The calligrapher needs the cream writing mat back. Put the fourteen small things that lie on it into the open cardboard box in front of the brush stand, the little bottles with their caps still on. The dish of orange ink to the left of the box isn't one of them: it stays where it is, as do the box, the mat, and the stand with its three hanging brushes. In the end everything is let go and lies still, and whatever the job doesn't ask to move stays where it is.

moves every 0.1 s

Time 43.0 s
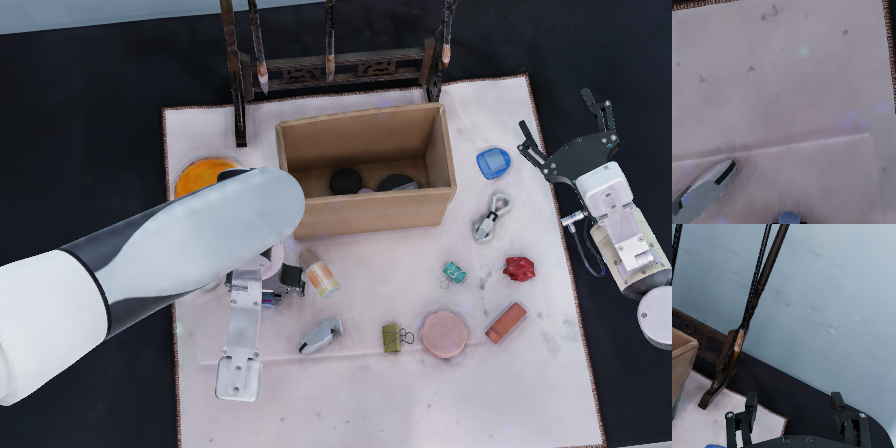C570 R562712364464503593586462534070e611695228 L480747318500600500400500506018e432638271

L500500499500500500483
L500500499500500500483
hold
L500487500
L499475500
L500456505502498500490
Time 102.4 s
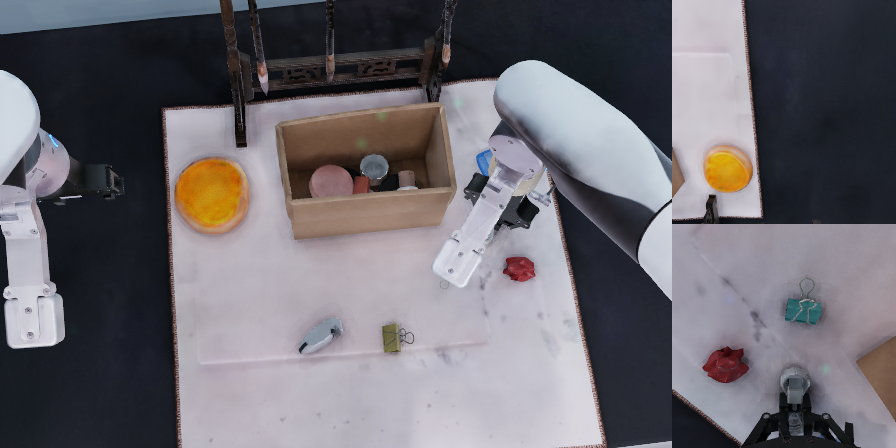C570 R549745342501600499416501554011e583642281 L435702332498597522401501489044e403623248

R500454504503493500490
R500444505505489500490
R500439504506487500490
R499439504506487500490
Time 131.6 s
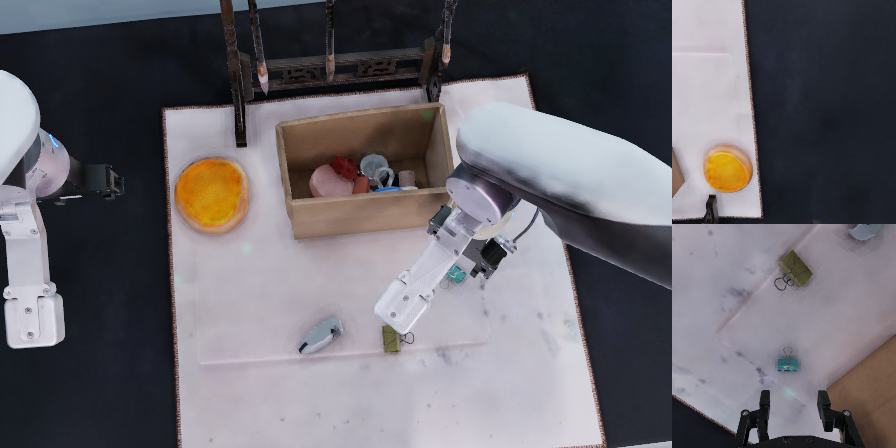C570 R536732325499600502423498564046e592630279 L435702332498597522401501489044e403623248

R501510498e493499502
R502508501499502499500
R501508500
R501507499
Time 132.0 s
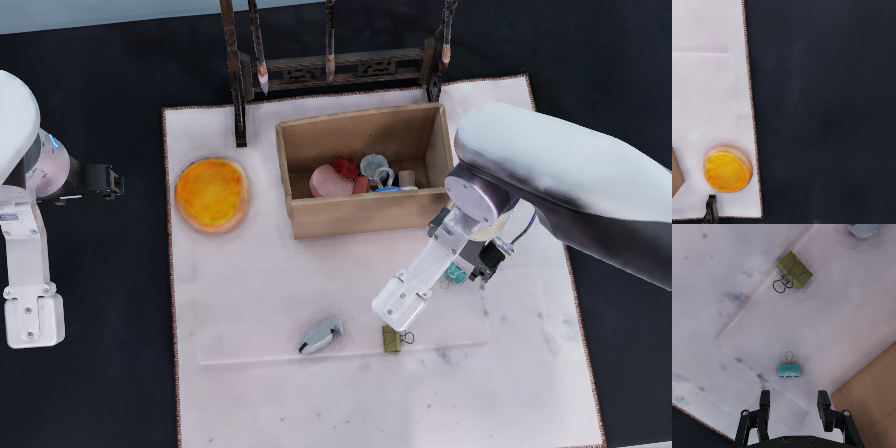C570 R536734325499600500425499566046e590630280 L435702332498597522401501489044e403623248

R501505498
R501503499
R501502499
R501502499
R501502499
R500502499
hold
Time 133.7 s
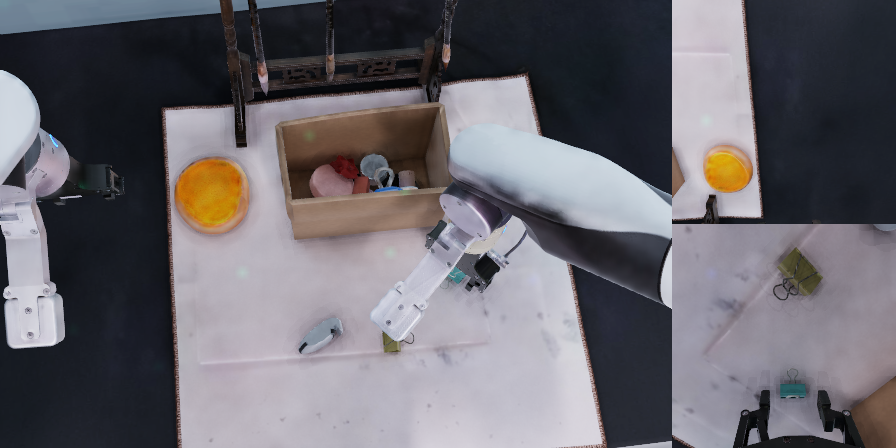C570 R536744325500600500425500566046e588636281 L435702332498597522401501489044e403623248

R500508500
R500508500
R500508500
R500507499
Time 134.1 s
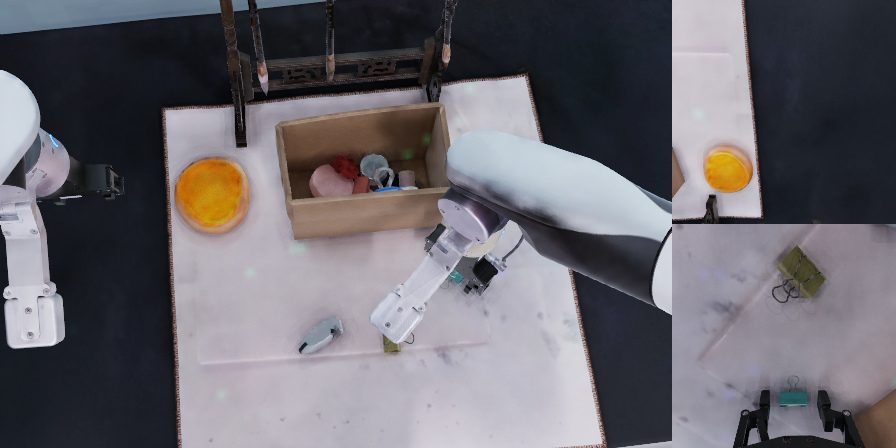C570 R536747325500600500425500566046e587637281 L435702332498597522401501489044e403623248

R500504499
hold
hold
hold
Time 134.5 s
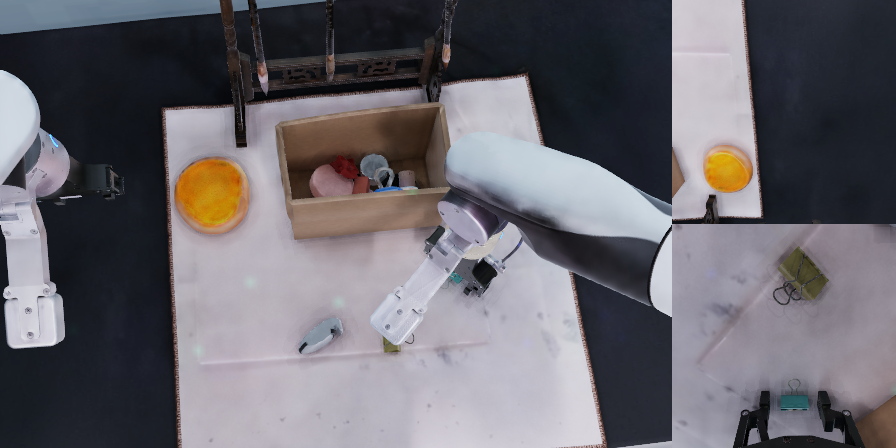C570 R536748325500600500425500566046e587638281 L435702332498597522401501489044e403623248

R500499501500501500460
R500499501500501500460
R500499500500501500466
R499499499500500500476
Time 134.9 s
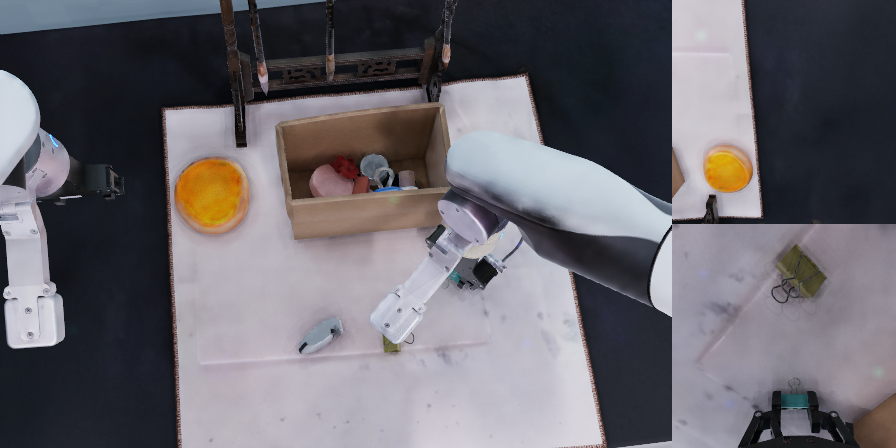C570 R537748325500600500426500567024e587638281 L435702332498597522401501489044e403623248

R499499499500500500476
R500499500500500500476
hold
R500487501
R500475501500499500490
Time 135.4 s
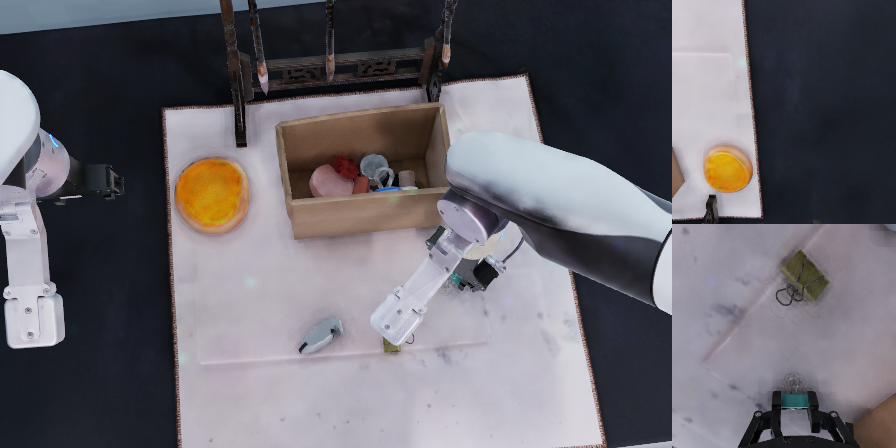C570 R537746324500600499425501566024e587637281 L435702332498597522401501489044e403623248

R498459505502494503490
R496450505503489506490
R491446510503487507490
R487446513504487507490
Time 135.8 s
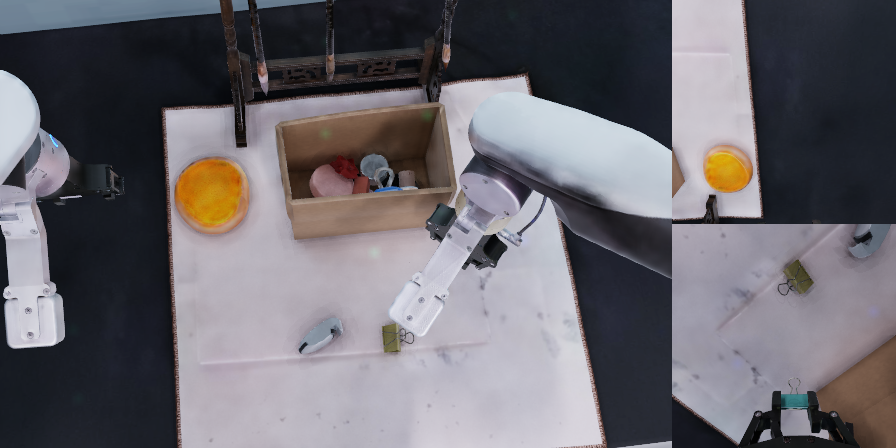C570 R533726326492600501416493554024e593627279 L435702332498597522401501489044e403623248

R480449517505487507490
R477452519505487507490
R474465521504488505490
R472476521504490504490
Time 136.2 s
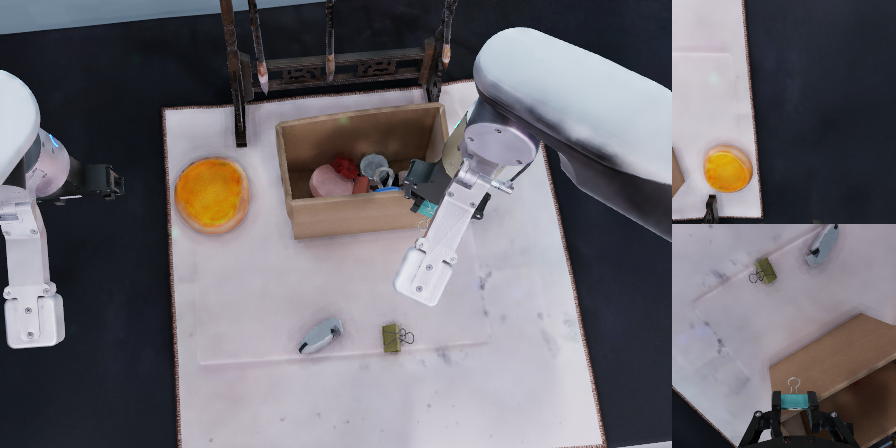C570 R524710332483599504409483537024e590622278 L435702332498597522401501489044e403623248

R472483518503491504490
R471491519503492505490
R469497520503492505490
R469500519503491504490
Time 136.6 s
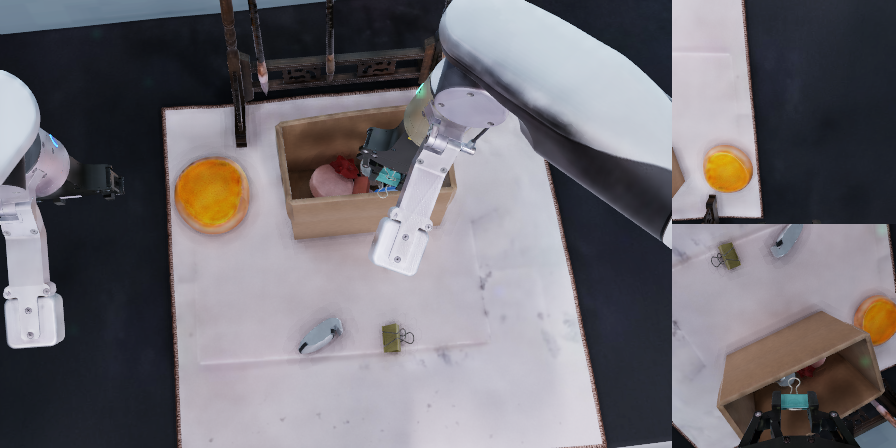C570 R512706340476597505406476524024e581624281 L435702332498597522401501489044e403623248

R469506519504491504490
R469512519504491504490
R476513513502493503490
R482519509502495502490
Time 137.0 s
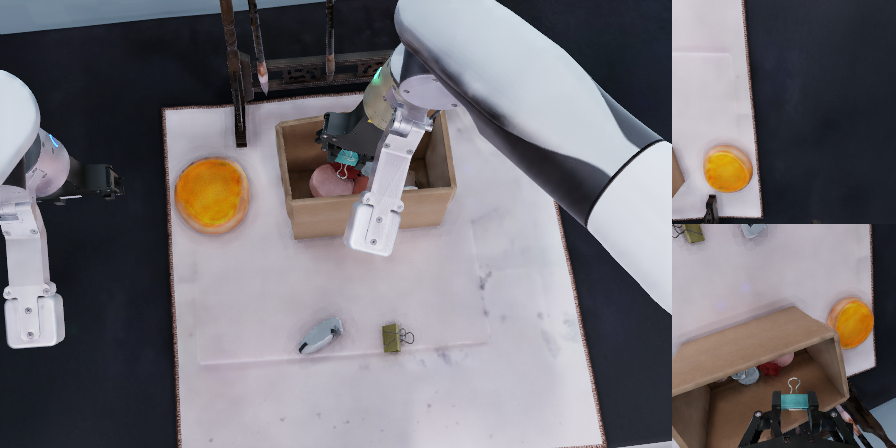C570 R502709347471595507405470512024e570630282 L435702332498597522401501489044e403623248

R486526508503495503490
R492536502501496501490
R499539499
R500536498
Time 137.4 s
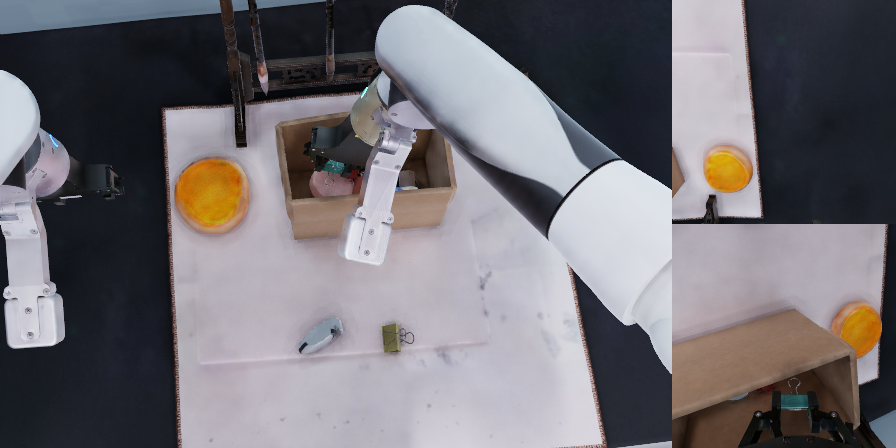C570 R499721348469595508406468507024e564637282 L435702332498597522401501489044e403623248

R500523498
R500519498
R500519500e498516499
R501520499e498517498
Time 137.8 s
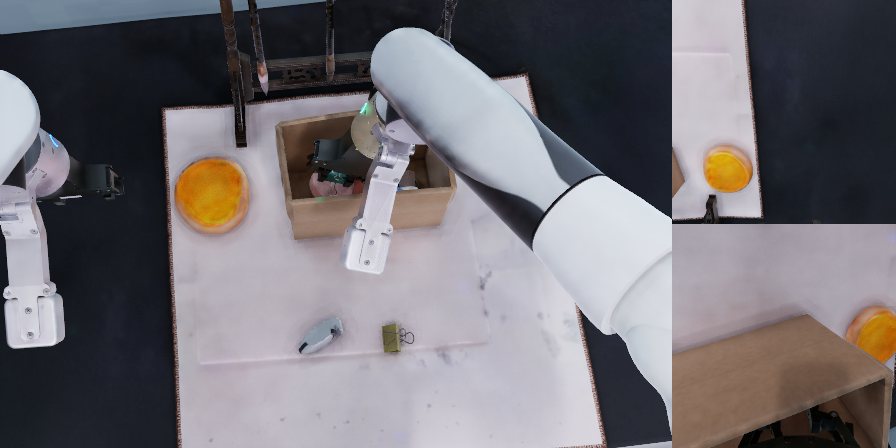C570 R499729348470595508405469507024e562643281 L435702332498597522401501489044e403623248

R498516497
R498512498
R499510499
R500510499
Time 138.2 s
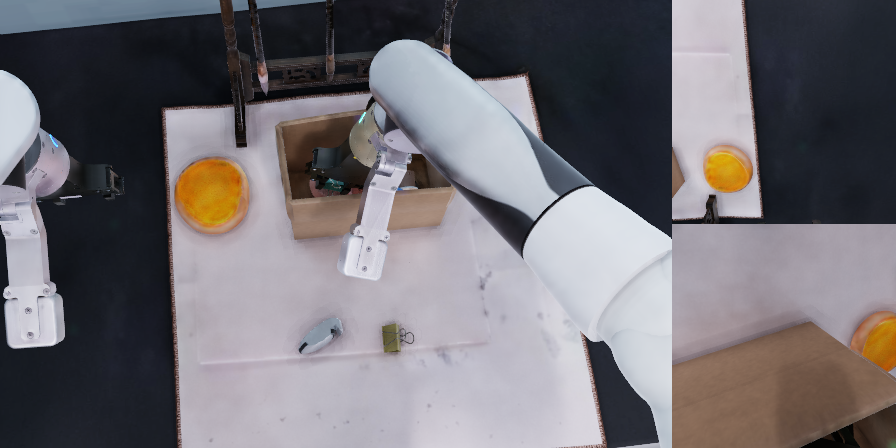C570 R499733348469595508406468508024e561646281 L435702332498597522401501489044e403623248

R501510499
R500510499
R500509499
R500506499
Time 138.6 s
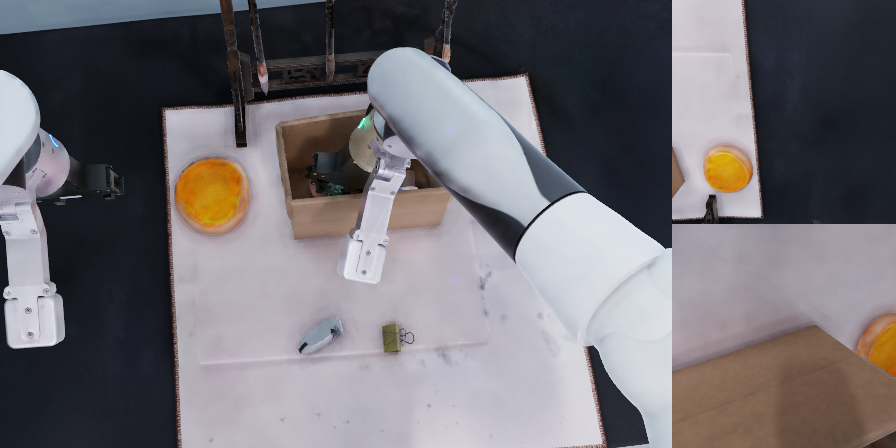C570 R499735348469595508406468508024e560648280 L435702332498597522401501489044e403623248

R501503499
R501502499
R501502499
hold
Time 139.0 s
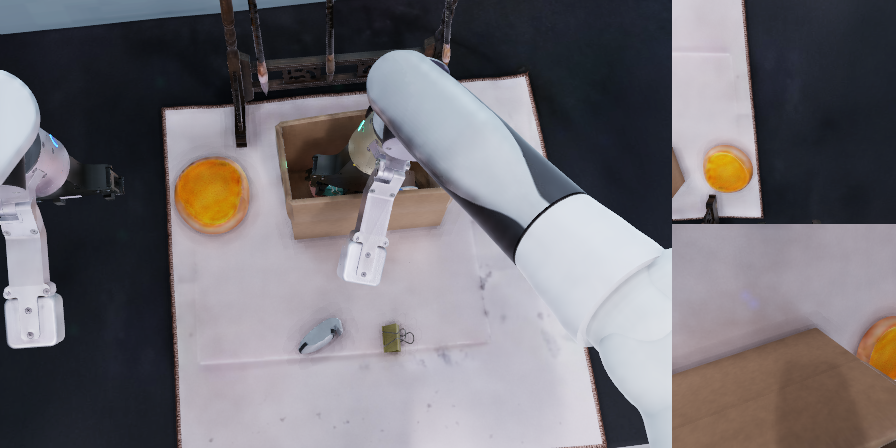C570 R498736347469595507406468508024e560648280 L435702332498597522401501489044e403623248

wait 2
R501500501500500500514
R500499500500500500509
R499500500500500500508
hold
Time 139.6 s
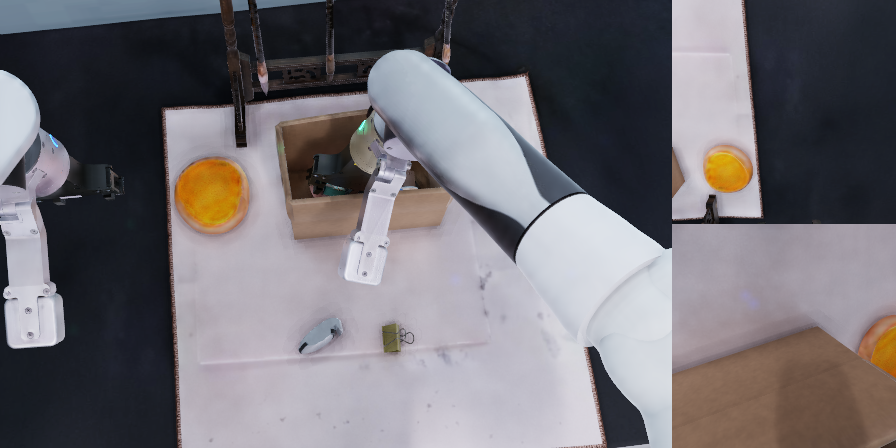C570 R499736348469595508405468508033e560648280 L435702332498597522401501489044e403623248

hold
hold
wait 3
R500487500
R500473500
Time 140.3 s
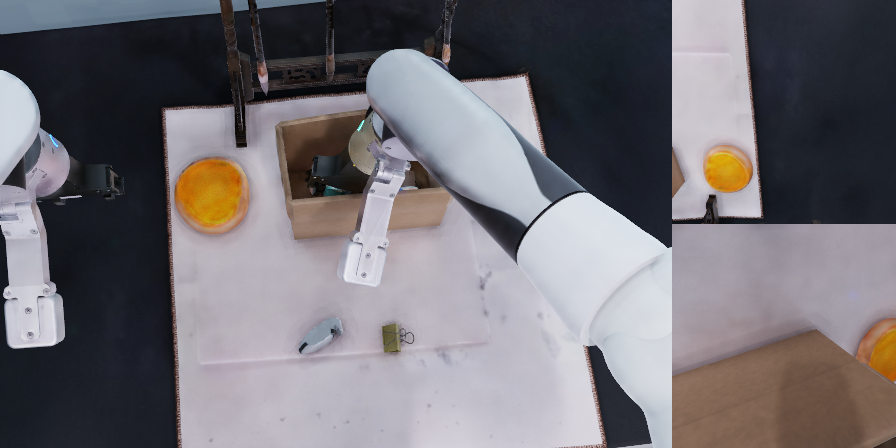C570 R499734347469595507405469508033e561647281 L435702332498597522401501489044e403623248

R501459503499505500500
R501454504497510499500
R500455503496514499500
R499458503496517498500
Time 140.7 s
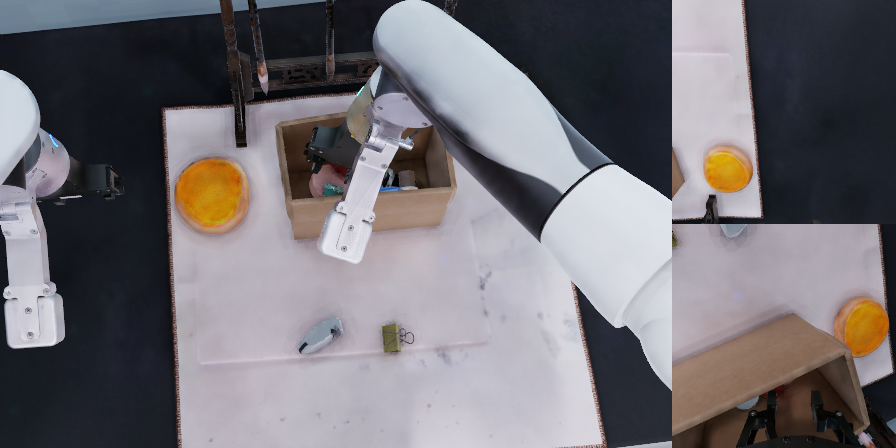C570 R499718347473596506407472525033e564638282 L435702332498597522401501489044e403623248

R502463496495517498500
R503466491496516498500
R508475484496515498500
R509481478496515498500
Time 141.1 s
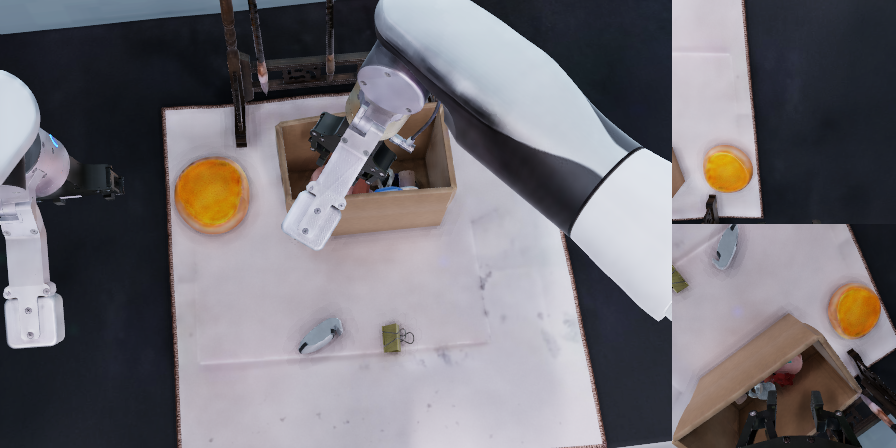C570 R501708342478597505415478548033e570631282 L435702332498597522401501489044e403623248

R512492472496517497500
R512498470496517497500
R513507469496517497500
R513512471496518497500
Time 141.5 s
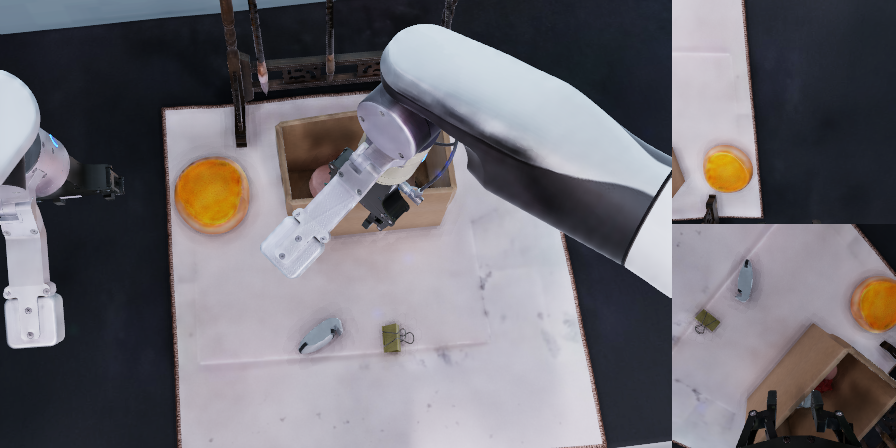C570 R506709330484599504430486570033e580628281 L435702332498597522401501489044e403623248

R513516472496518497500e513491497
R512518473496518496500e509492497
R514520477497517495500
R510522476497517496500
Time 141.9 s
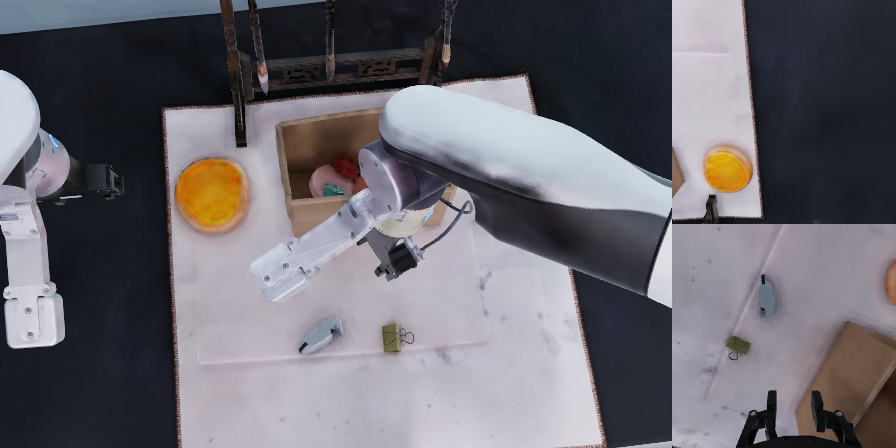C570 R511717319490599502450493586033e584627281 L435702332498597522401501489044e403623248

R510526475497518496500
R509526475497518496500
R506515484498510498500
R504512487499508499500
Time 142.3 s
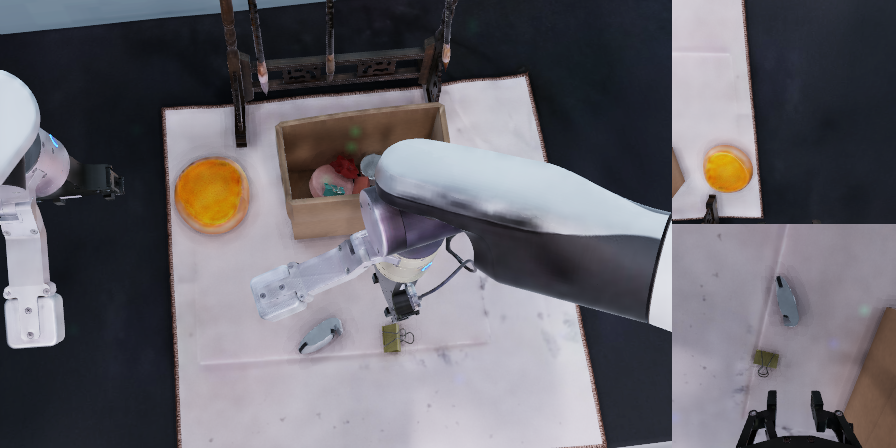C570 R515725312495600501469497595033e586632281 L435702332498597522401501489044e403623248

R504513488499511498500
R505515485498511498500
R502510490499507499500
R502508493499505500500
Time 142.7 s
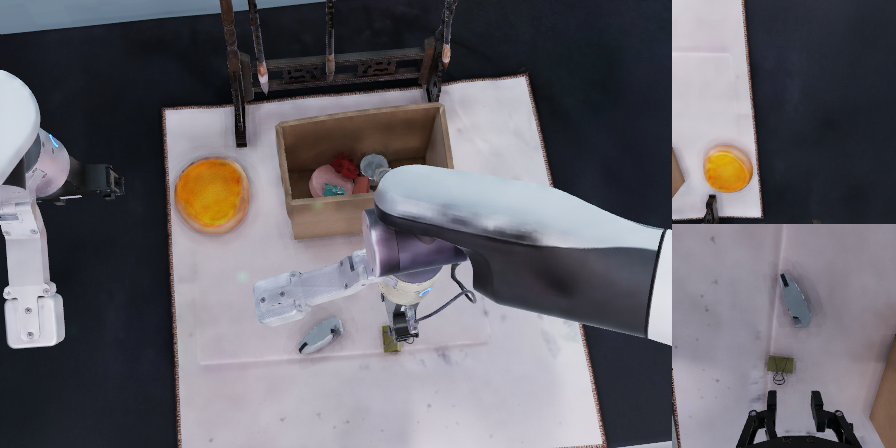C570 R516730307498600500480499598033e587636281 L435702332498597522401501489044e403623248

R501508495500506499500e499502500
R502508495500506499500e498500501
R502506497500504499500
R502505498500503499500
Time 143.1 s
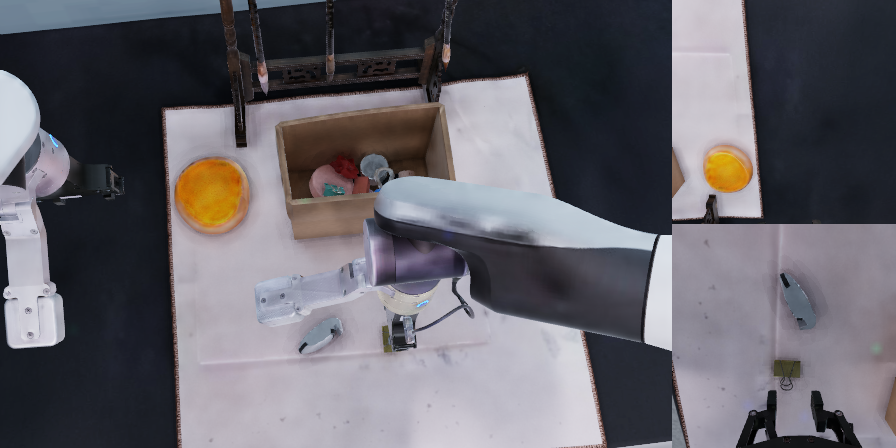C570 R517733305499600500488500599033e586637281 L435702332498597522401501489044e403623248

R502506497500504499500
R501506496500504499500
R500504497
R499502499e497495501
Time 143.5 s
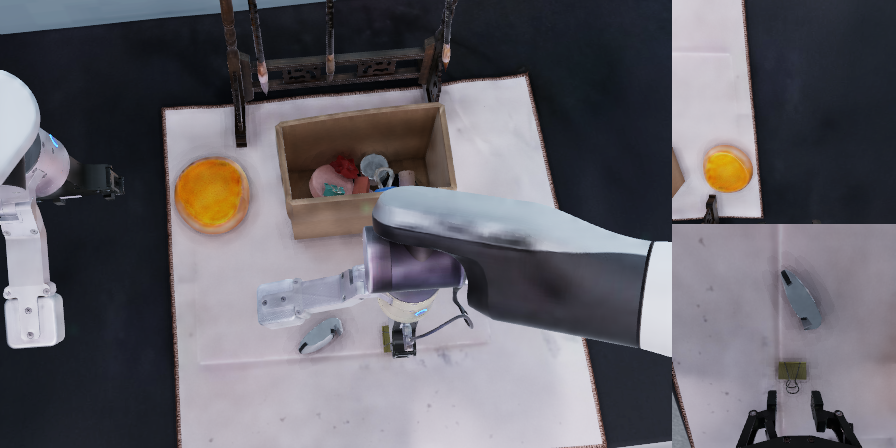C570 R517735304500600499492501600033e586639281 L435702332498597522401501489044e403623248

R499499500e497493501
R501498503
R501498502
R501499502
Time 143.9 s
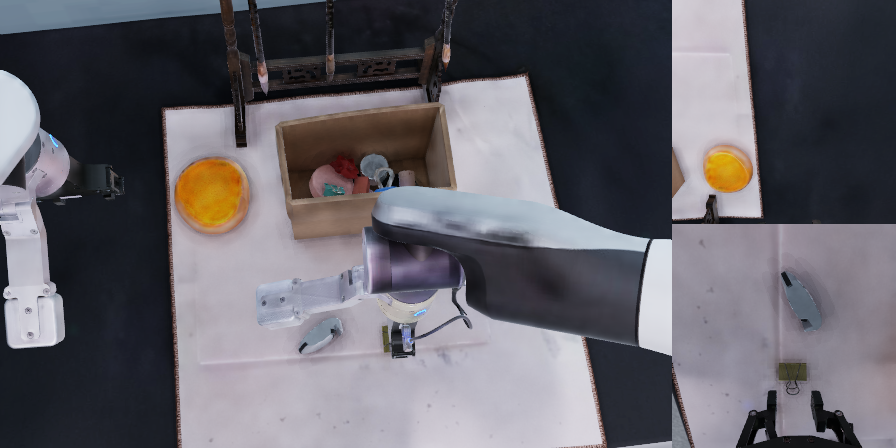C570 R517735304500600500492500600033e586638281 L435702332498597522401501489044e403623248

hold
hold
hold
R500510500500501500520
R500517500500501500520
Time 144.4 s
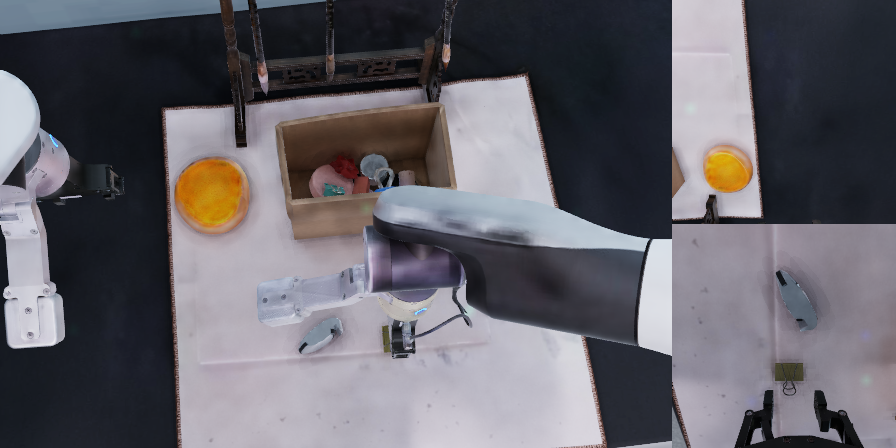C570 R518737305500600501493499600045e586638281 L435702332498597522401501489044e403623248

R500520498499500500514
R499515498
R500512498e493499502
R499511498e493497502
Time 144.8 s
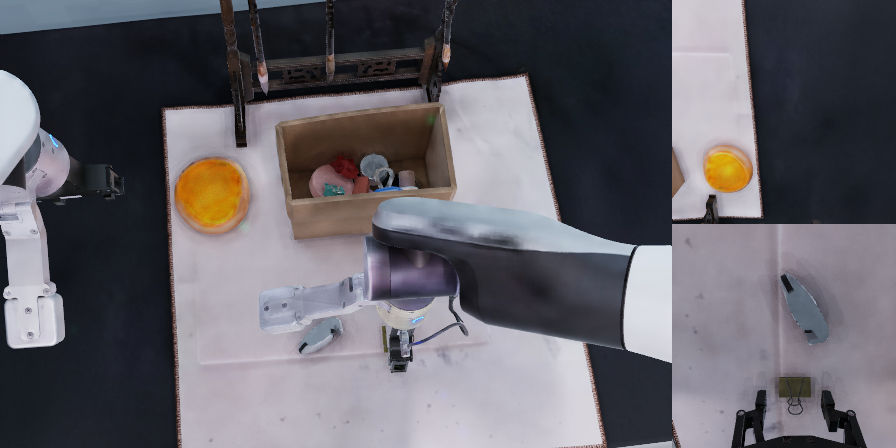C570 R517743304500600499493501600053e584641281 L435702332498597522401501489044e403623248

R501508502
R500508501
R500509499
R499509498
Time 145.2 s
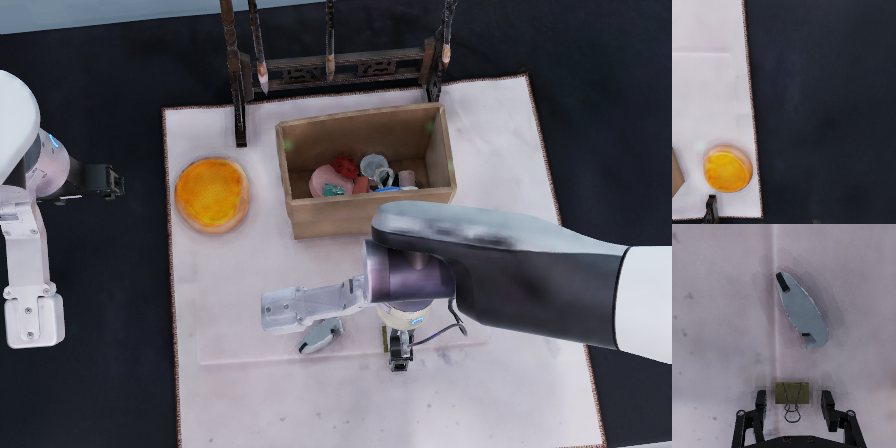C570 R518745305500600500493500600053e583641282 L435702332498597522401501489044e403623248

R499508499e493497501
R499505499e494495501
R501501502
hold
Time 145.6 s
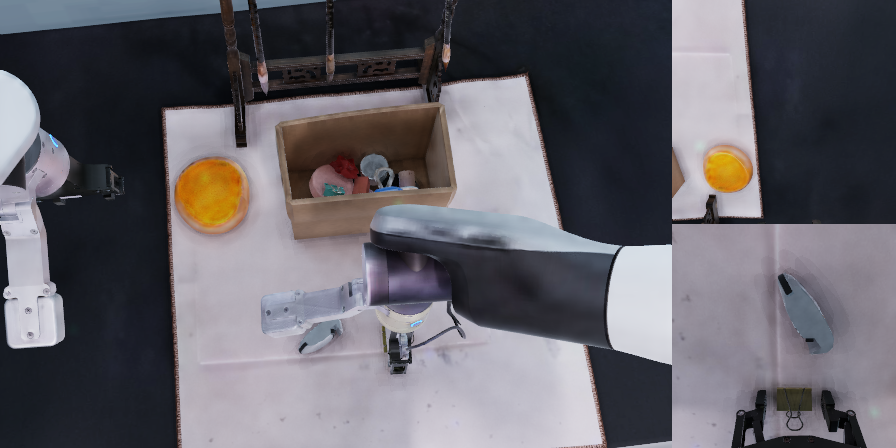C570 R518747304500600500493500600053e581641282 L435702332498597522401501489044e403623248

hold
hold
R499500500500500500460
R499499500500500500460
R500499500500500500460
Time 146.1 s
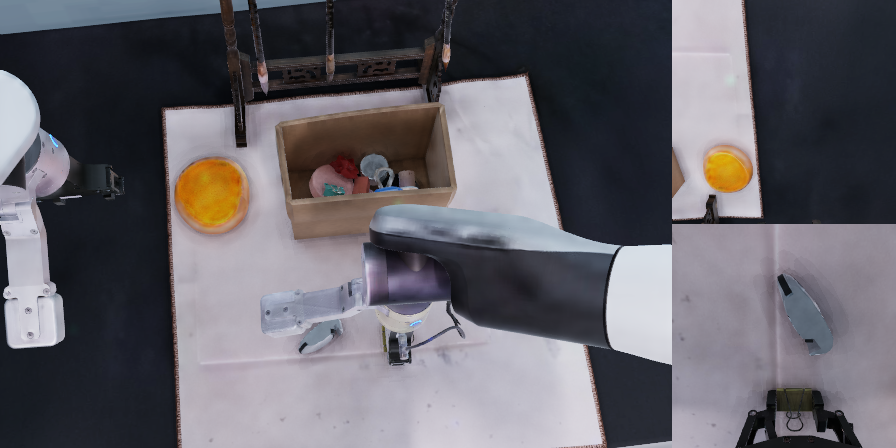C570 R517747304500600500493500600034e581641282 L435702332498597522401501489044e403623248

R500500500500500500467
R500500499500500500467
R500500499500500500467
R500487500500498500490
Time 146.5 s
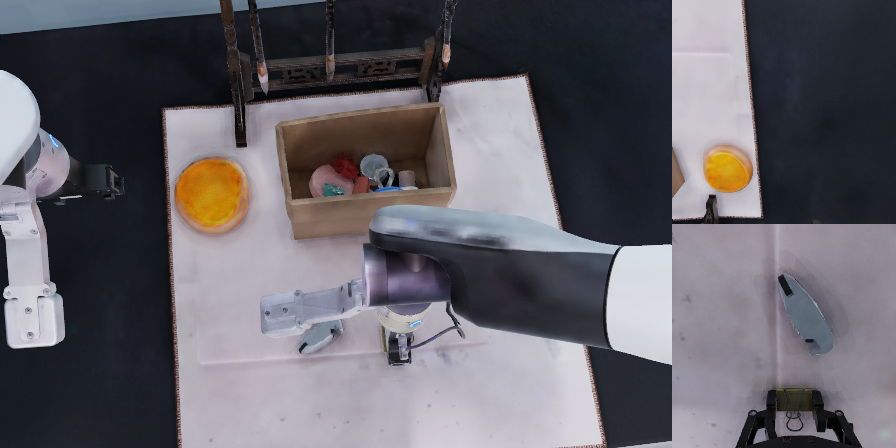C570 R517746304500600499492501600034e581639282 L435702332498597522401501489044e403623248

R500475502500497500490
R500467510502489501490
R500467515503483502490
R502467519503481501490
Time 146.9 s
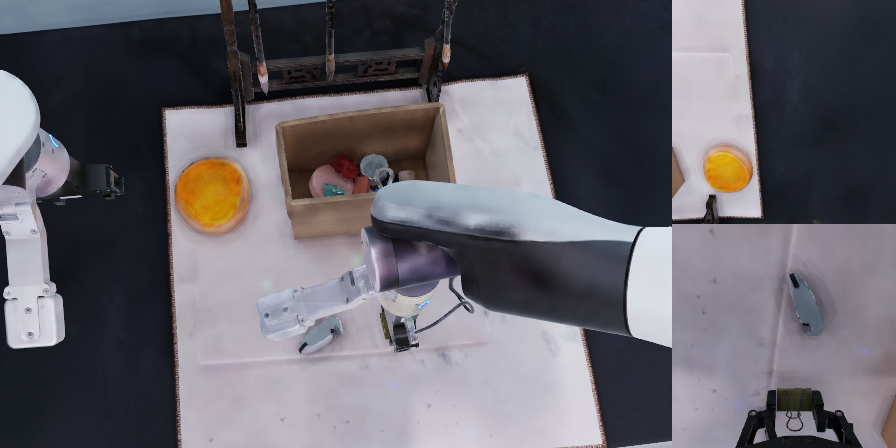C570 R517735307498600500475499597034e582629281 L435702332498597522401501489044e403623248

R502468520503481501490
R501469522504481501490
R501469522504481501490
R500470523504481501490
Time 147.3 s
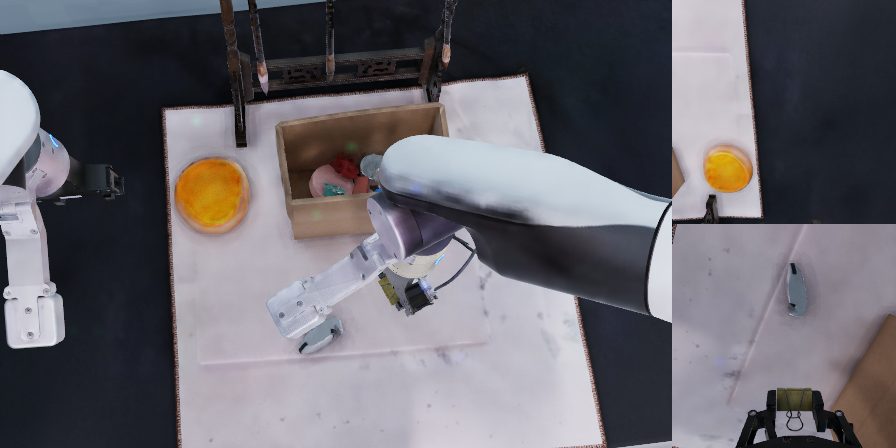C570 R516723315495600503448495585034e582620280 L435702332498597522401501489044e403623248

R500471524504481501490
R500475526504481501490
R500477528504481501490
R500481530504481500490
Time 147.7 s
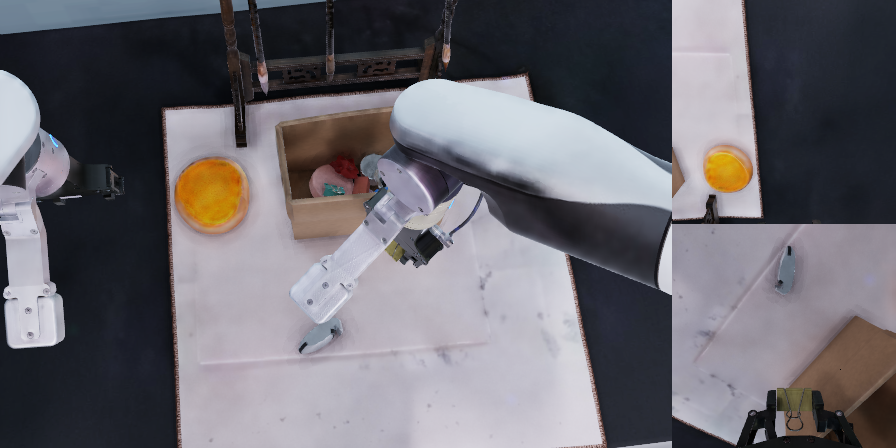C570 R516713325492599506426490567034e580616279 L435702332498597522401501489044e403623248

R500483532505481500490
R500489533505482500490
R500493534504482500490
R500500533503482500490
